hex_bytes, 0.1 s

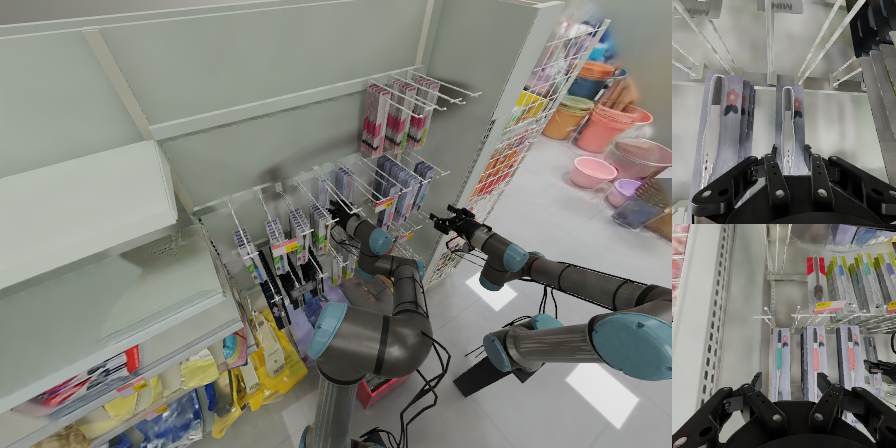R 395 727 724, -49 18 85, -86 0 -50, 87. L -43 723 757, -62 18 77, -78 0 -63, 44. Camera 1690, 0 74 67, 100 0 0

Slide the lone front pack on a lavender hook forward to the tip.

80080080080080080000080E80D7B5800800800C4B
